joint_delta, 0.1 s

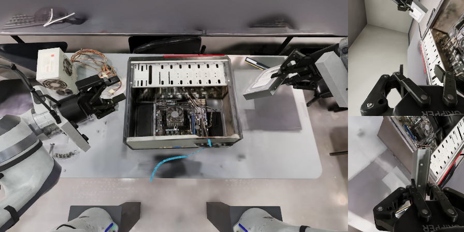R joints 11 -15 -24 -136 28 122 10, 477 -316 286, 14 47 -87, 59 67 46, 25. L joints 12 -27 -2 -167 -103 109 37, 423 171 313, 55 -83 -11, -24 -3 -97, 70. Camera 169 20 797, 33 -1 -94, 1 -100 1

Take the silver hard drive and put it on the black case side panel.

R480558501564412465540475 L500497502499505500496499
